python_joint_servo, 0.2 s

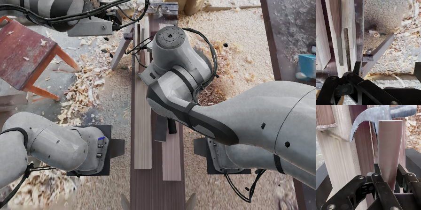R joints 26 -26 28 -158 18 133 -134, 218 -36 181, -2 1 -100, -13 -99 0, 31. L joints -27 -24 8 -146 6 130 -24, 419 192 277, 14 -3 -99, 0 100 -3, 89. Camera -11 -13 888, 21 1 -98, -1 -100 -1
right.servo_j([0.457, -0.460, 0.497, -2.764, 0.319, 2.327, -2.346])
right.gripper.move(0.031)
left.servo_j([-0.466, -0.419, 0.136, -2.550, 0.102, 2.273, -0.425])
left.gripper.move(0.089)

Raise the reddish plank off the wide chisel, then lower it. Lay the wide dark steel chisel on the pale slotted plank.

right.servo_j([0.469, -0.375, 0.578, -2.696, 0.305, 2.346, -2.268])
right.gripper.move(0.000)
left.servo_j([-0.416, -0.508, 0.175, -2.640, 0.149, 2.264, -0.370])
